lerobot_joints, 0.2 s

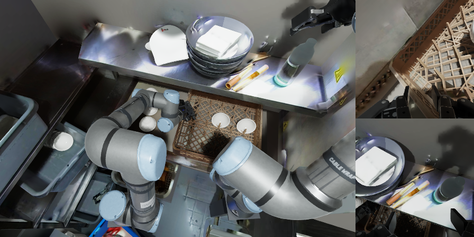R joints 44 -102 42 -53 -69 -43, 373 -356 746, 51 -1 -86, 2 -100 3, 88. L joints -107 -108 -105 -182 -78 -131, 538 -60 143, 70 -44 -56, -71 -45 -54, 40. Camera -86 38 1063, 51 -3 -86, -5 -100 0
{"right_j1.pos": 44.1, "right_j2.pos": -101.9, "right_j3.pos": 42.1, "right_j4.pos": -53.0, "right_j5.pos": -68.9, "right_j6.pos": -43.2, "right_grip.pos": 100, "left_j1.pos": -107.0, "left_j2.pos": -108.1, "left_j3.pos": -104.5, "left_j4.pos": -182.2, "left_j5.pos": -77.6, "left_j6.pos": -130.8, "left_grip.pos": 46}

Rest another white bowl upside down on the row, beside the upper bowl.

{"right_j1.pos": 44.1, "right_j2.pos": -101.9, "right_j3.pos": 42.1, "right_j4.pos": -53.0, "right_j5.pos": -68.9, "right_j6.pos": -43.2, "right_grip.pos": 100, "left_j1.pos": -115.2, "left_j2.pos": -113.5, "left_j3.pos": -101.5, "left_j4.pos": -179.7, "left_j5.pos": -73.1, "left_j6.pos": -150.4, "left_grip.pos": 46}
